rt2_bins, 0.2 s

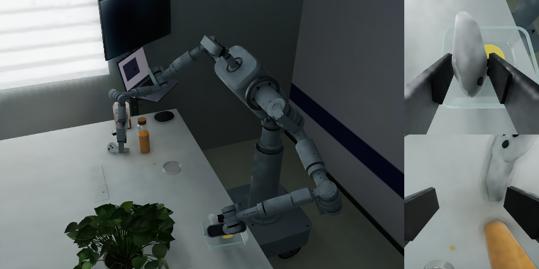R 743 -303 86, 9 -4 -99, -32 -95 1, 88. L 468 465 97, -10 -67 -74, -99 14 0, 46. Base. Head 0 60. Camera 932 1509 1373, -29 -77 -56, -94 35 0

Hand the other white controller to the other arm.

0 135 79 127 128 126 98 0 128 128 128 128 128 128 253 128 128 127 128 128
